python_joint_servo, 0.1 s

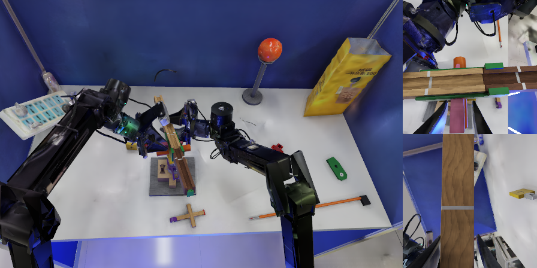R joints 23 126 84 32 -55 93, 477 40 167, 22 97 -10, -25 -5 -97, 37. L joints -20 115 110 -65 45 46, 387 39 195, -4 -74 -67, -95 -18 26, 24. Camera -2 9 853, 54 -10 -84, -6 -99 8
right.servo_j([0.399, 2.203, 1.466, 0.564, -0.960, 1.621])
right.gripper.move(0.037)
left.servo_j([-0.353, 2.009, 1.912, -1.129, 0.785, 0.810])
left.gripper.move(0.024)

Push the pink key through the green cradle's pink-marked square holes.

right.servo_j([0.385, 2.200, 1.462, 0.556, -0.956, 1.620])
left.servo_j([-0.346, 2.007, 1.910, -1.140, 0.749, 0.809])
left.gripper.move(0.025)
